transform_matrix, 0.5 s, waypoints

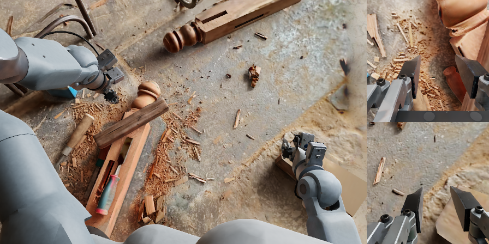R 482 -174 160, 63 14 -76, 18 -98 -4, 34. L 444 452 176, 13 -5 -99, -50 -87 -2, 42. Camera 89 81 1199, 32 10 -94, 30 -95 0
right matrix: 0.754 0.181 0.631 0.482 0.115 -0.983 0.145 -0.174 0.646 -0.037 -0.762 0.160; gripper: 0.034
left matrix: 0.859 -0.495 0.129 0.444 -0.493 -0.869 -0.049 0.452 0.137 -0.022 -0.990 0.176; gripper: 0.042

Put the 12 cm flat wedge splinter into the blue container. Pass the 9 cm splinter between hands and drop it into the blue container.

right matrix: 0.857 0.147 0.494 0.528 0.111 -0.989 0.102 -0.037 0.504 -0.033 -0.863 0.078
left matrix: 0.868 -0.016 0.497 0.486 -0.047 -0.998 0.050 0.558 0.495 -0.067 -0.866 0.096; gripper: 0.041
